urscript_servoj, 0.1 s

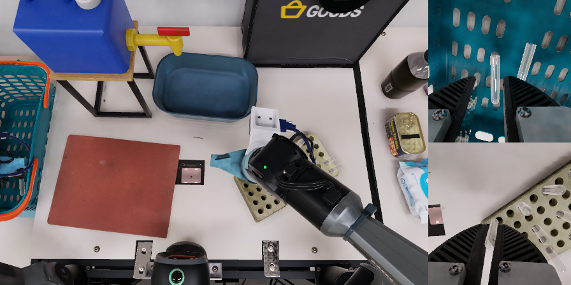R joints 43 86 -60 -8 60 54, 237 -102 244, 21 2 -98, -10 -99 -5, 9. L joints 40 118 -58 6 32 24, 245 519 51, 0 7 -100, 21 -97 -7, 26. Camera 112 -23 849, 28 0 -96, 0 -100 0
servoj([0.7481, 1.5014, -1.0557, -0.1465, 1.0445, 0.9499]) # right
rq_move(230) # right
servoj([0.6899, 2.0575, -1.0091, 0.1009, 0.5509, 0.4143]) # left
rq_move(186) # left

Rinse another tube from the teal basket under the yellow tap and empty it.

servoj([0.7481, 1.5014, -1.0557, -0.1479, 1.0445, 0.9509]) # right
rq_move(255) # right
servoj([0.6881, 2.0778, -1.0141, 0.0983, 0.5369, 0.4098]) # left
rq_move(183) # left
